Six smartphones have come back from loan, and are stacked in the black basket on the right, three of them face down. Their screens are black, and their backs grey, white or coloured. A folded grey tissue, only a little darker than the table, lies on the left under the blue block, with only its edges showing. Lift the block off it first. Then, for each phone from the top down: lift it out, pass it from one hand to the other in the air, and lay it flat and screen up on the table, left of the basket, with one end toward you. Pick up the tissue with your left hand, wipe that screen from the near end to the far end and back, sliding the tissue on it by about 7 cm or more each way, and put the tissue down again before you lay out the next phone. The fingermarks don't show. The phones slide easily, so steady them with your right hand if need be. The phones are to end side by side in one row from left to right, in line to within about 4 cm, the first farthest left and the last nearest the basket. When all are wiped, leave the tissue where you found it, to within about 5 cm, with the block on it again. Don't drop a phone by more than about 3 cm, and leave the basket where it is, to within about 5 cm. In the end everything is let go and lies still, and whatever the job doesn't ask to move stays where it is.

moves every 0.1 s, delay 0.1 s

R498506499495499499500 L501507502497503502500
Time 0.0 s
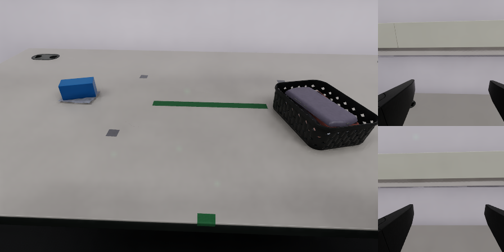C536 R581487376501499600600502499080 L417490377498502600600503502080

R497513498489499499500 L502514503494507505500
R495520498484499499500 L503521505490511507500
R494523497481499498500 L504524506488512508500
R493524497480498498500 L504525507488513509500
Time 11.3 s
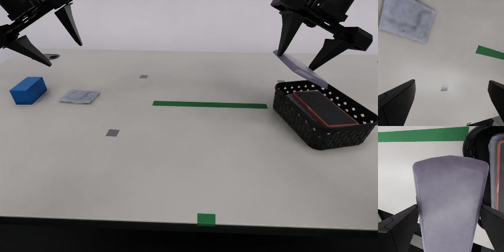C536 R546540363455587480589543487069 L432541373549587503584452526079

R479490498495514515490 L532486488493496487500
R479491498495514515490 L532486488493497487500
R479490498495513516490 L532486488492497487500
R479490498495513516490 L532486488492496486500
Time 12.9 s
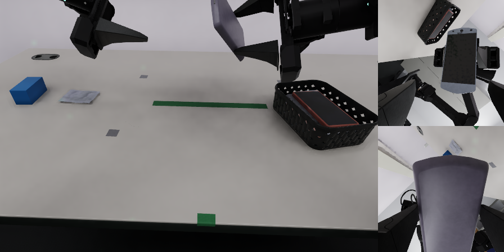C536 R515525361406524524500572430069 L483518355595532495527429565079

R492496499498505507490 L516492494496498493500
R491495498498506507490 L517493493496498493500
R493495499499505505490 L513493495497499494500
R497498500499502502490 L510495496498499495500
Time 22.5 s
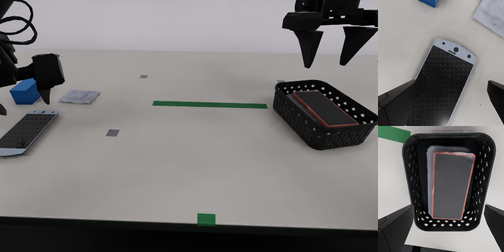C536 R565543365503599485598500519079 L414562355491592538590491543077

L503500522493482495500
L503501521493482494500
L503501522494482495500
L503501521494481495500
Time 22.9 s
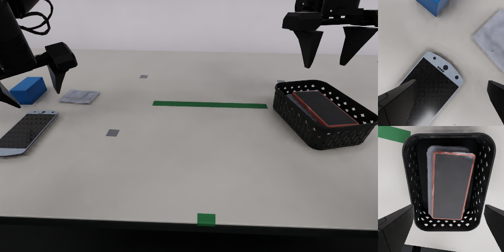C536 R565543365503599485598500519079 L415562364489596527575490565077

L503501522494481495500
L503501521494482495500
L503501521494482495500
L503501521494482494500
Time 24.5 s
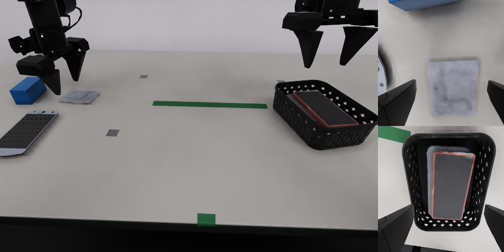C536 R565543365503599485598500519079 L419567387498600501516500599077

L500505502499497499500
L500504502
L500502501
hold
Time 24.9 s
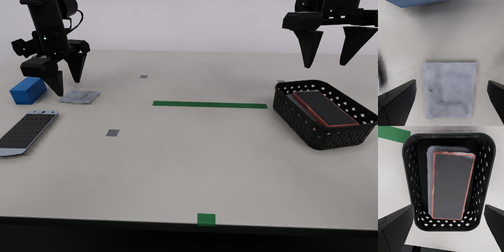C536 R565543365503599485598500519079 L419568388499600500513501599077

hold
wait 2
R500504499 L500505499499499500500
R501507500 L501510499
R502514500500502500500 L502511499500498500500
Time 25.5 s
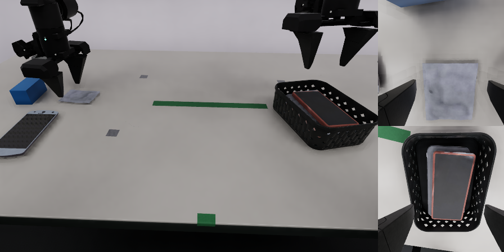C536 R565543365503599485598500519079 L419570388499600499513501599077

R504520500500503500500 L502511499
R504524499500503500500 L501509499
R504524499500503500500 L500505499
R503520500500503500500 L500502500
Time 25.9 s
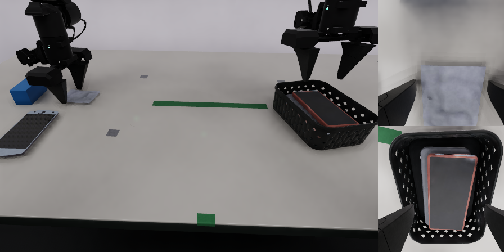C536 R566551365502599485599500516079 L420573388499600499511501599077

R502517500500503501500
R502511500 L500501500500500500481
R501508500 L500500500500500500481
R500504500 L500500500500500500487
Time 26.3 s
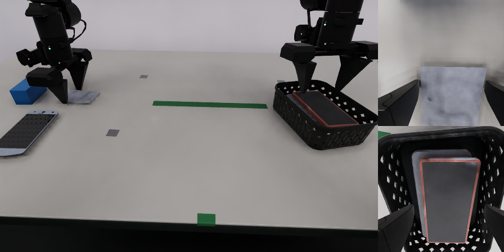C536 R567557365501599485599501513079 L420574388499600499511501599067

hold
L500493500
L500486500
L499479495501506500506
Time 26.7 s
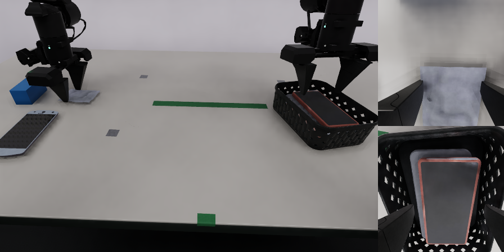C536 R567558364501599485599501513079 L420572388499600499511501599062

L499476488501512500500
L497482484501517501500
L496490482500519501500
L496495480500521501500
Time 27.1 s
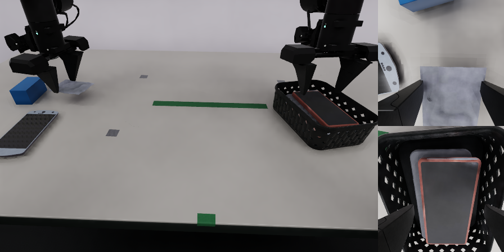C536 R567558364501599485599501513079 L419565383499600500528500596062

L496497481501521501500
L497497482501521501500
L496498481501520501500
L497498481501520501500
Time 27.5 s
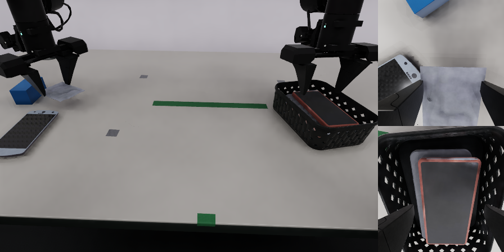C536 R567558364501599485599501513079 L417563376498600501554500584062

L497499481501520501500
L497500482501521501500
L496500481501521501500
L496499481501521501500
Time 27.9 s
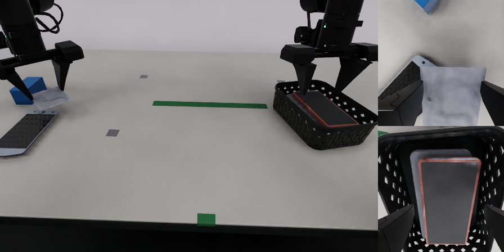C536 R567558364501599485599501513079 L416563368498600503575500566062

L496499481501520501500
L497500482502520501500
L498500481502520501500
L497500481501520501500
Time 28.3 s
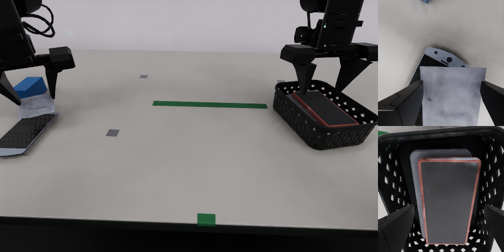C536 R567558364501599485599501513079 L414562361498600505591500542062

L497501482501520501500
L498501489500513501500
L499501491501511501500
L498501491501511501500
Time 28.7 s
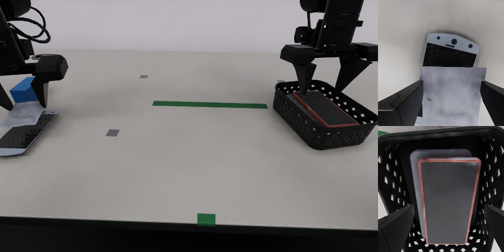C536 R567558364501599485599501513079 L413562355498600506598500520062

L498502488500512500500
L499501492500508500500
L499502496501505500500
L500503496501504500500
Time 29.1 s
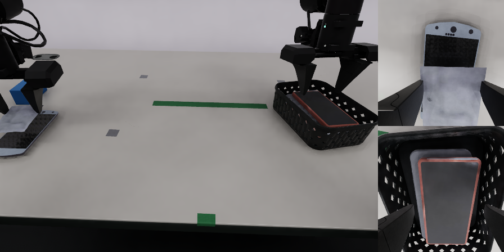C536 R567558364501599485599501513079 L412563351499600507600500507062

L500504496500505500500
L500504495500505500500
L500504496500505500500
L499503496500504500500
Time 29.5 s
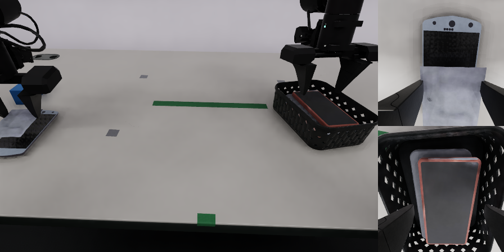C536 R567558364501599485599501513079 L412565350499600507600501501062

L500501498
hold
hold
hold
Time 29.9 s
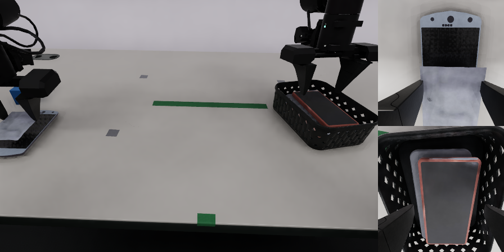C536 R567558364501599485599501513079 L412565349500600507600500498062

hold
L499503496501500501500
L499506492
L499510492
L499512494501500500500
L500510497
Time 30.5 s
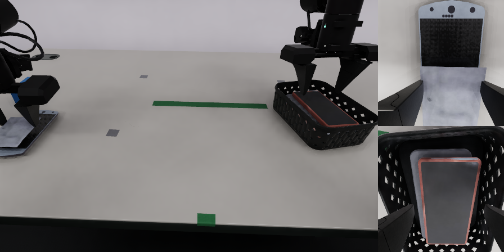C536 R567558364501599485599501513079 L412568346499600509600501498062

L500507499
L500503504501500500500
L501501508
L501500516503500500500
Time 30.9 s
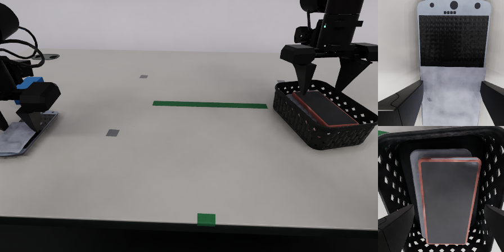C536 R567558364501599485599501513079 L411570347499600510600501498062

L501499524505500500500
L500499529506500500500
L501499533506500500500
L501499534506500500500
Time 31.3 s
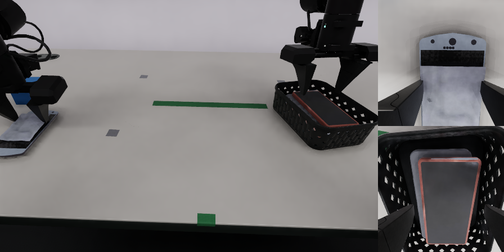C536 R567558364501599485599501513079 L412570356499599516600501498062

L501499534506500500500
L500499530506500500500
L501499528505500500500
L501500519504500500500
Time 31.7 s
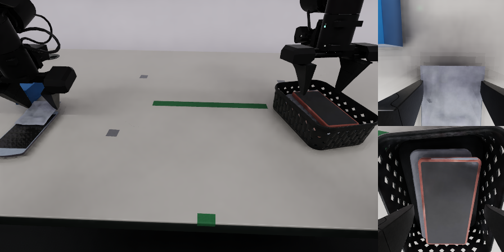C536 R567558364501599485599501513079 L412570369499597524600501499062

L500499514
L500500501502500500500
L500500493
L500501481503500500500
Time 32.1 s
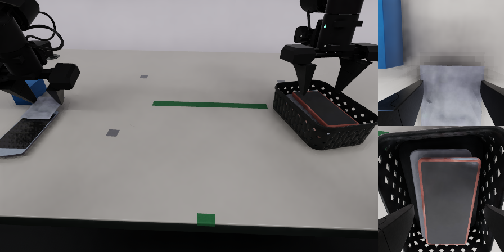C536 R567558364501599485599501513079 L412570372499596528600502499062

L500501473505500500500
L500501467506500500500
L499501465506500500500
L500501465505500500500
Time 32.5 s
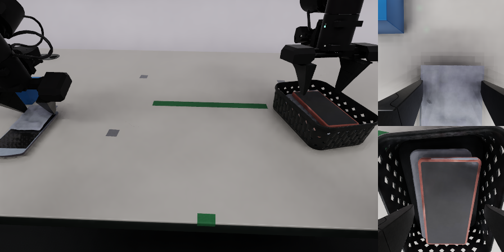C536 R567558364501599485599501513079 L412570361499594534600501499063

L500501466505500500500
L499500471505500500500
L500500476505501500500
L500500484503501500500
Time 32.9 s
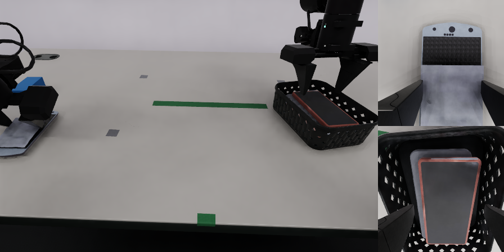C536 R567558364501599485599501513079 L412570349499591541600501499063

L500501489502500500500
L500495495
L500490499
L501485504
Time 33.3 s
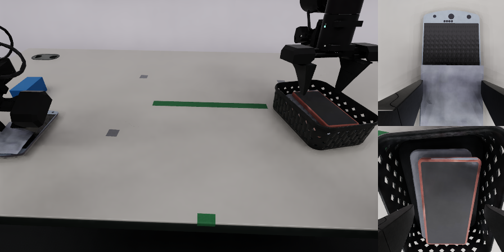C536 R567558364501599485599501513079 L411569345499590543600502499063

L502482507
L502485508
L502491506
L501496504
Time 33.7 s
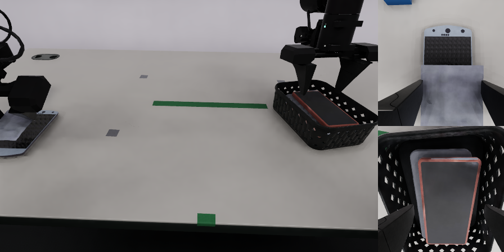C536 R567558364501599485599501513079 L412563347500590543600501499063

L500498502
hold
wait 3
L502499509
L504500517499500500500
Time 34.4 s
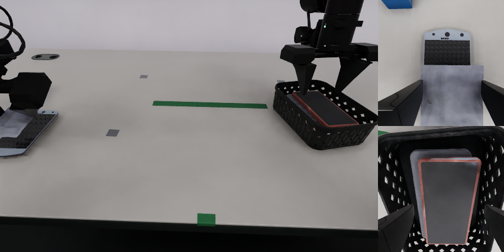C536 R567558364501599485599501513079 L412562348499590543600501499063

L507500527498501500500
L509501533497501500500
L510500536
L509500535498500500500
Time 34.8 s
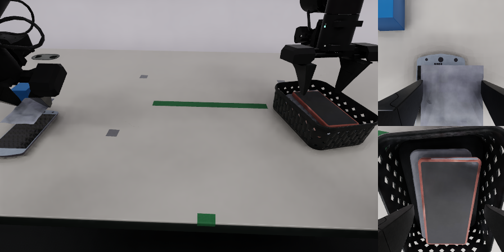C536 R567558364501599485599501513079 L415562360500591541600501498063

L509500536497500500500
L509500537
L509501536498500500500
L509501535497500500500
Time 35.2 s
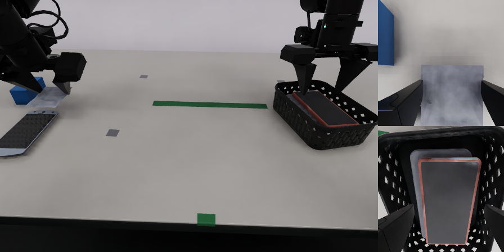C536 R567558364501599485599501513079 L419563374500592538600501498063

L509503535497500500500
L510506535497500500500
R501506500 L508511530
R500511500 L507514527
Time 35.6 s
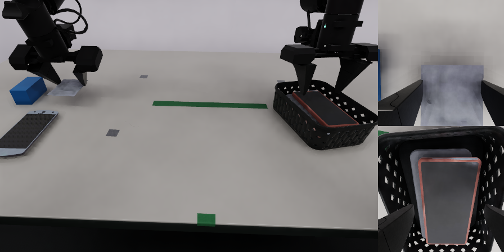C536 R567558364501599485599501513079 L423565388500594535600501498063

R500514500500501499500 L504517516499500500500
R500513501 L503518508
R500510501 L501515501
R500507500 L500510501
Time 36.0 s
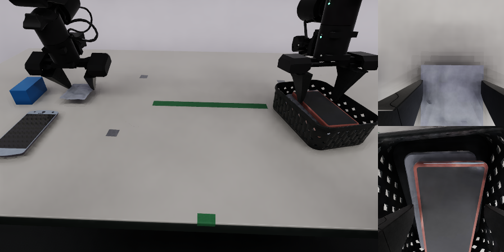C536 R567563364501599485599501512079 L424571394500594533600501498063

R500502500 L500505500499500500517
L500502499499500500517
R500500500500500500478 L501500500500501500512
R500500501501500500478
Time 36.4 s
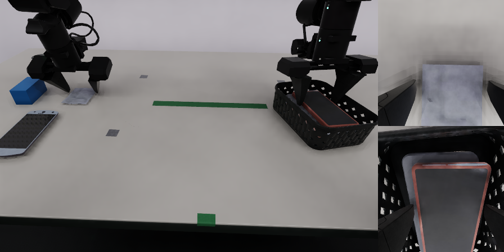C536 R567564364501599485599500512075 L424573394500594533600501498078

R500500501501500500486 L501493499
R500500500500500500490 L500485499
R500493500500500500490 L508478495501503500500
R500486500500500500490 L516474490501506500500
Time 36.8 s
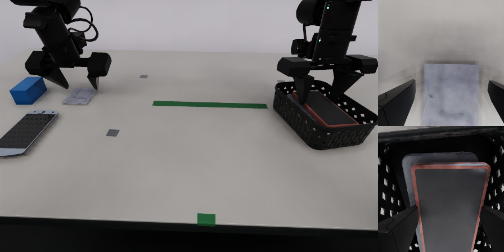C536 R567564364501599486599500512068 L424569393500594533600501497078

R500475500 L523476485501509499500
R500468500 L525478484502510499500
R491469499500505500490 L526480483502511499500
R483473497500510501490 L527480483502511499500
